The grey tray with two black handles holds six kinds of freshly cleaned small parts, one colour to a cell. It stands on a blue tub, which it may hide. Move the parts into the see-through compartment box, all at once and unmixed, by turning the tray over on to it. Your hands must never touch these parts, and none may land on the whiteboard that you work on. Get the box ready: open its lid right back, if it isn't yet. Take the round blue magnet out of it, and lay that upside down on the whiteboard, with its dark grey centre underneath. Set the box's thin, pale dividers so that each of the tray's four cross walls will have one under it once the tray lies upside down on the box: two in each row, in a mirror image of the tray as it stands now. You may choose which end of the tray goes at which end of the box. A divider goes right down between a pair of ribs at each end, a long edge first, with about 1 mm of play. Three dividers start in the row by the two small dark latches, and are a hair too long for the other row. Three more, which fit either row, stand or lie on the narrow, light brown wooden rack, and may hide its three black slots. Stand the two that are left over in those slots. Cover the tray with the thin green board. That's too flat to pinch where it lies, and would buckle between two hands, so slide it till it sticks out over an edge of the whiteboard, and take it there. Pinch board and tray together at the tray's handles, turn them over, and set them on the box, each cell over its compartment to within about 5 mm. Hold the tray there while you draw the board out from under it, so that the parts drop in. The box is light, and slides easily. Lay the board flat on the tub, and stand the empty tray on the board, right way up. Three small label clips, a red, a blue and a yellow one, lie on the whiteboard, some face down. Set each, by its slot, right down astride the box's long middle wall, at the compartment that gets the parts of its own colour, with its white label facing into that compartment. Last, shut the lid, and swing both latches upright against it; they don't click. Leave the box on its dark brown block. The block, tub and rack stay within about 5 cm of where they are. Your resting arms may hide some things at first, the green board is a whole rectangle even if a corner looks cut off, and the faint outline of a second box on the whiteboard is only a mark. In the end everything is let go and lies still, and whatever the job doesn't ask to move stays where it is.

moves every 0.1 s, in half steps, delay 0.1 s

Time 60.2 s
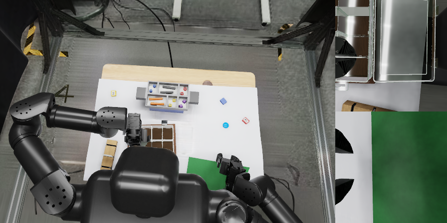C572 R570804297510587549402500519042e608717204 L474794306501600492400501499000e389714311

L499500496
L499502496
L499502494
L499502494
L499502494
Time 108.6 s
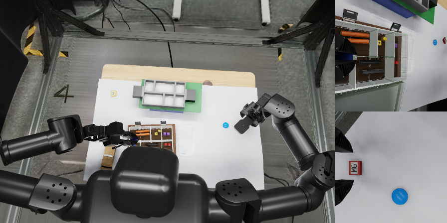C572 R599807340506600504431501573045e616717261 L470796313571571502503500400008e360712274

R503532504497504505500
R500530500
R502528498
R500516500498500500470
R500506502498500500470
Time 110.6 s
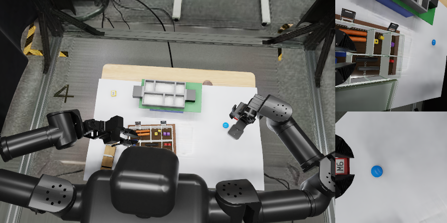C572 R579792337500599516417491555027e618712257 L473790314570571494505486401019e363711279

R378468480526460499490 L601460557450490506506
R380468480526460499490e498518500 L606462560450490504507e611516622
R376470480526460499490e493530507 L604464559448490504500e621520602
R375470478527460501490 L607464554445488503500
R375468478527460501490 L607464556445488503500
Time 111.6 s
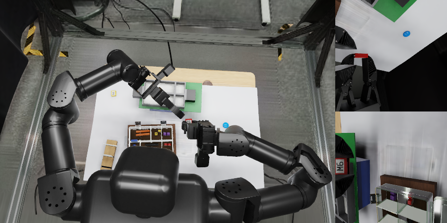C572 R526779328481585550402484490027e614722263 L520773334571549449520417448027e419713323

R494498499 L505496505
L496500503
hold
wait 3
L509506492
L519514482
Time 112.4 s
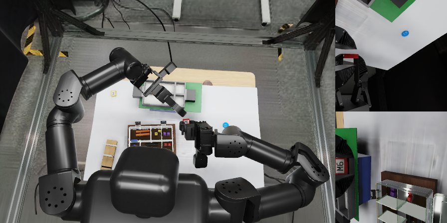C572 R524779328481584551402485488027e613724264 L522773335571548448520416450027e423713323

L525520474
L527520472
L515512483502500498473
L507502493500500498473
L502498500500500500482
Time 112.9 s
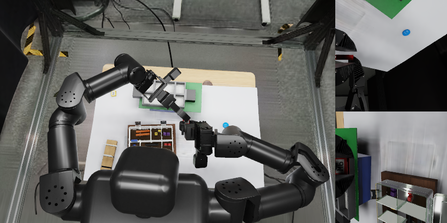C572 R524779328481584551402485488027e613724264 L526777331571548448520416450014e424716323

L502498500500500500493
L502498500500500500493
L502498500500500500493
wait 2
R500500500498500500520
R500500500500500500520
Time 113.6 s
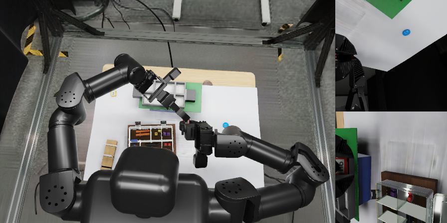C572 R524779328481584550402485488028e613724264 L526777331571548448520416450008e424716323

R500498500500500500516
R498498498500500502507
R498500498
R500500500
hold
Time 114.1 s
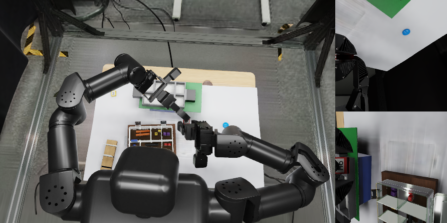C572 R524779328480584551402484488045e613723264 L526777331571548448520416450008e424716323

hold
R505478487
R513456473
R528460486486518511494 L479508488530502496493
R540478504469534520494 L456514474560506494493
R549488523464542526488 L446514454566512493493
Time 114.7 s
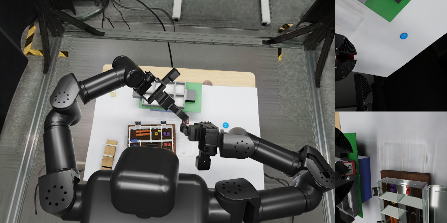C572 R527773324479587544403478498043e616717260 L524779331571555457520425437008e417716321

R553492528462544526491 L454516442566518493493e393520454
R557494527460546526489 L455526438564518493493e406528450
R554494526461548528493 L457532437564518491493
R552496524466542523500 L461538437556514495493
R545498519469536520500 L463542438549512498493
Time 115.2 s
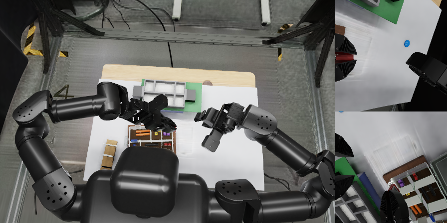C572 R539771329469593521419462545030e618711256 L511786322571570489507477403008e391720310

R531498514478526515500 L474532452533508500493
R525500511486516509500 L482524463518504500493
R511500504493508504500 L490512482508502500493
R504502501 L495506487
L499500496
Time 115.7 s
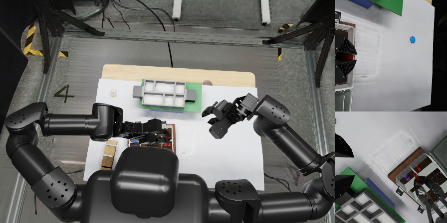C572 R545771332462592513432463563029e619710255 L506792315571571502503500400008e383723304

hold
L499502496
L499502496
L499500496
L499500496
L499502496
L499502496
L499500496
L499500496
L499502496
L501508494
L500512492
L498512492
L499512496
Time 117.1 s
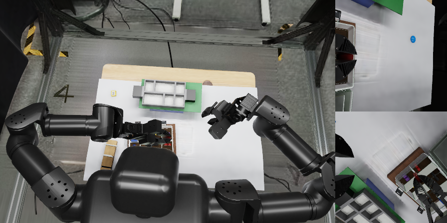C572 R545771331462592513432463564029e619710255 L506793314571570502502500400008e383723303

L500512498
L499516496
L499518496
L499512494
L499506496
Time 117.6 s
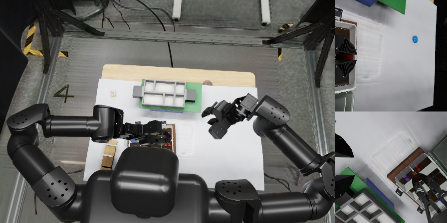C572 R545771331462592513432463564029e619710255 L506795314571570502503500400008e384724303

L499502496
L499502496
L499502496
L499502496
L499502496
L499502496
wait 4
L500508500500502502493
L500514500
L500516500
L500516500
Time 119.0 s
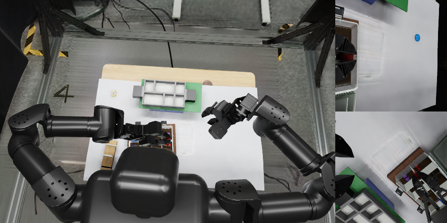C572 R545771331462592513432463564029e619710255 L506797314570571501502500400008e384725303

L502510500498500500514
L502504502498500500513
L500500502500500500510
hold
hold
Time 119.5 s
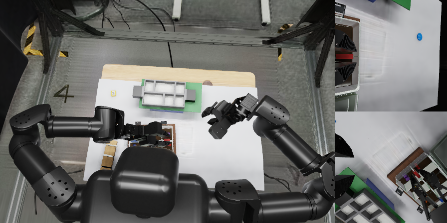C572 R545771331462592513432463564029e619710255 L506799314570571501501499400019e384725303

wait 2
L495468503
L486438503
L459438531511506512506
L431458551518512527506
L414470569521508534510
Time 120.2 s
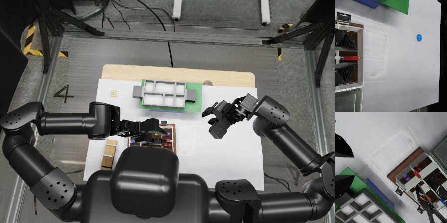C572 R545771331462592513432463564029e619710255 L499791316565576500498502400021e381719303

L408476572524504536508
L407488574520494537512e496470501
L406496572517484535509e500484502
L412506571510478531511
L415516574504476528508
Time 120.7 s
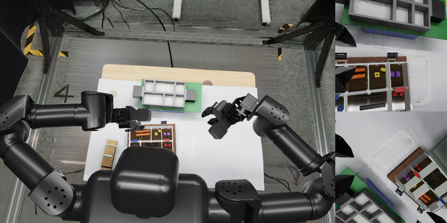C572 R545771331462592513432463564029e619710255 L474789333536592515500517401036e381709305

L419524582498476529508
L421528583493478528505
L424532587489486529500
L424534587486492529500
L426536588486498529500
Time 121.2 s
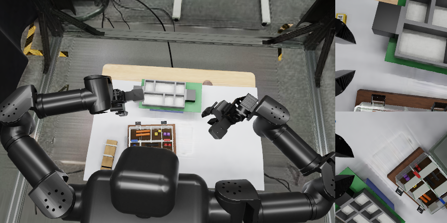C572 R545771331462592513432463564029e619710255 L454796353509599513511512401044e388705311

L425536591484500530500
L431532581485504528500
L440526575489506525500
L456518554491504518500
L471512537497502513500
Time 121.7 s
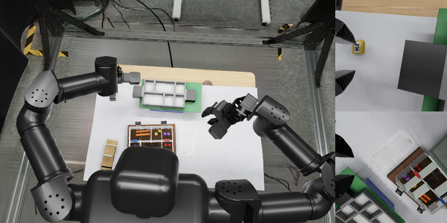C572 R545771331462592513432463564029e619710255 L439805372487599500506500400045e403700319

L485504517499500506500
L495502505
hold
hold
hold
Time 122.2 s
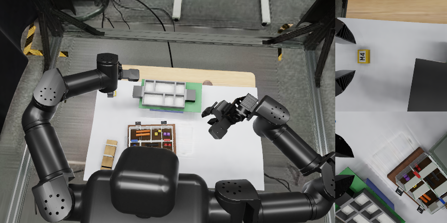C572 R545771331462592513432463564029e619710255 L436806376483598499506500400045e406701320

hold
L521510502500498482500
L538518505503496463500
L521526504503494473500
L506532501500498490500
L508532498
L500526502
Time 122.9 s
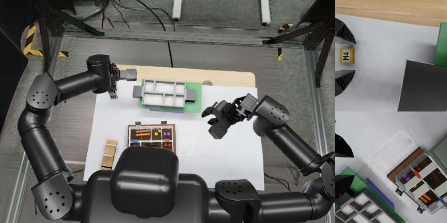C572 R545771331462592513432463564029e619710255 L440812376500600499507499400045e401706318

L500512502502500500470
L500502502502500500470
L502498502500500500477
L502500500500500500489
L500500502500500500489
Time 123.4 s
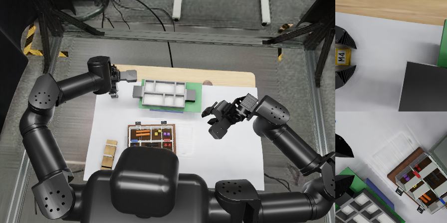C572 R545771331462592513432463564029e619710255 L441814376500600500507500400027e402707318

L500500502500500500489
hold
hold
L500474500
L500450500
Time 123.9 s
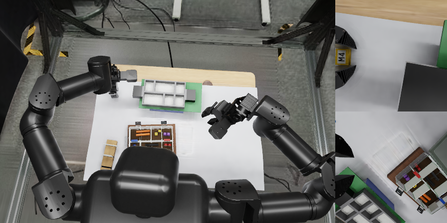C572 R545771331462592513432463564029e619710255 L441814376500600499507499400027e401706318

R456498513525502495500 L502414502502498498490
R411496526553506489500 L505396495499498496490
R380494512559502490500 L527408460490490471490
R375496507558502492500 L544430426481482449490e407506445
R375498505556502493500 L546440415478476441490e401528434
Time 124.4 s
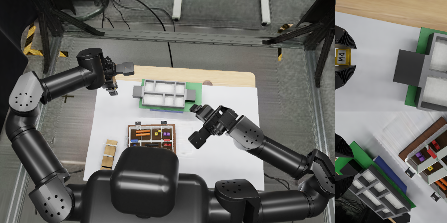C572 R530769339473583549431448550029e616717258 L444794370514599493512492401027e393698314

R373500507558504492500e406668552 L557440417477474437490
R366498513562506492500e378678541 L567432446484470440490
R358500517567508490500e353676528 L569426468486464444490
R353500518573510487500e337662513 L584424491483456455490
R346502517574510485500e326642499 L590430510476448464490
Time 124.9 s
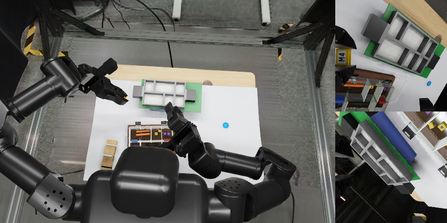C572 R506767345481552583428435524029e597748267 L461777355565575490528463412027e375705300

R358504513569508486500e339612490 L587442515475454477490
R373510507558506486500e358578486 L574458513473458487490
R421520504533504489500 L555472509480472494490e515520515
R461514508517502494500 L534484505489482496490e510518508
R482504504508500498500 L515492503495490497490
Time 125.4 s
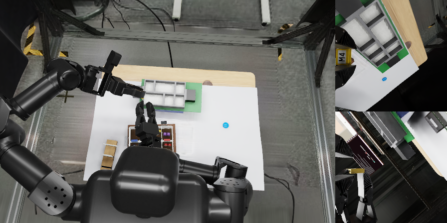C572 R480766349490509599422437498029e567769266 L480765357578563502549441436027e377708301

R492506500 L504498499
R496502499
R496502499
R496502499
R496502499
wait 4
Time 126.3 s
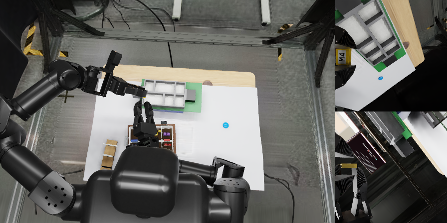C572 R478767349490507599422437497029e565769266 L481765357578562503550440438027e377709301

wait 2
R501500514
R500500529
R502496538
R502494540502502500500
R503496526502502498471
R504496509502502500471
